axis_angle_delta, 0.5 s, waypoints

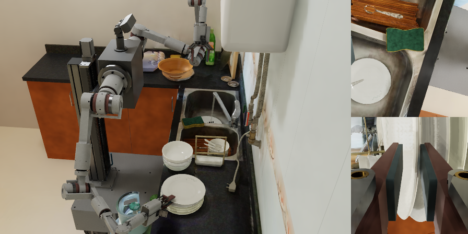R 325 -588 64, 47 82 -34, -16 -30 -94, 13. L 406 113 401, -1 -37 -93, -95 -29 13, 77. Camera 452 -1621 1215, -9 82 -56, 99 10 0

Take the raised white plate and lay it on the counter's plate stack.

right position: -1.9 -3.3 1.7; rotation: 0.55 0.65 -0.53 0.5; gripper: 1.4
left position: 0.0 0.0 0.0; gripper: 7.8
